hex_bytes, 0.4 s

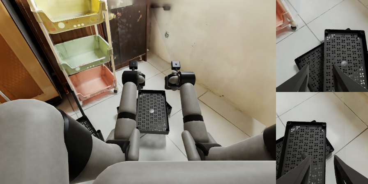R 186 522 572, 1 73 69, 100 0 -3, 35. L -25 523 578, 2 73 69, 100 0 -3, 36. Base. Camera 885, 0 71 70, 100 0 0

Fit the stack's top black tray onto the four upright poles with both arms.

8008008008008008009A68008008008008008009968D97D07B2
